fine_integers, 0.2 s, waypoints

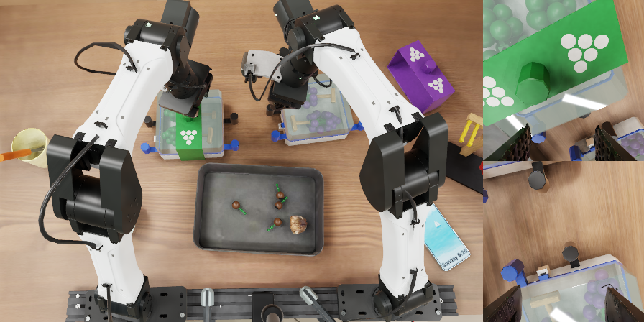R 418 -42 128, 2 26 -97, 98 -19 -3, 54. L 396 125 135, 5 -18 -98, 90 -41 12, 46. Camera 28 34 902, 30 0 -95, -2 -100 -1
41788,-4206,12774,-22729,-18713,-2697,5358,39593,12545,13544,25024,15937,-832,4587

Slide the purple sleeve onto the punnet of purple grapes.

44171,-17063,14331,-25776,-14164,-3603,5372,39454,8178,14280,28141,5644,1184,4644
